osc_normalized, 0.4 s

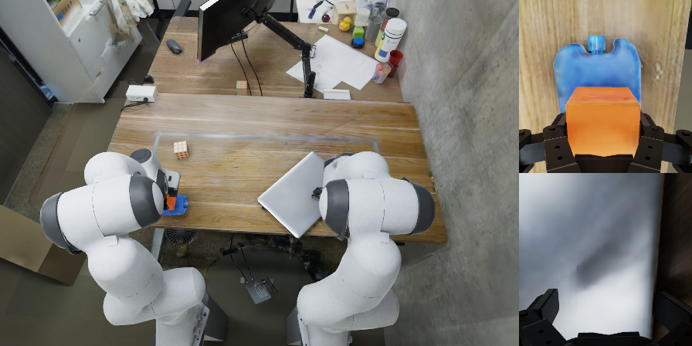R 422 -253 30, 31 35 -88, -60 -65 -47, 85. L 398 372 58, -1 0 -100, -100 0 1, 51. Camera -118 -31 1207, 50 3 -87, 5 -100 0

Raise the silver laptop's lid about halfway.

[0.002, 0.002, 0.018, 0.000, 0.000, 0.000, -1.00, 0.002, 0.001, 0.000, 0.000, 0.000, 0.000, 0.58]
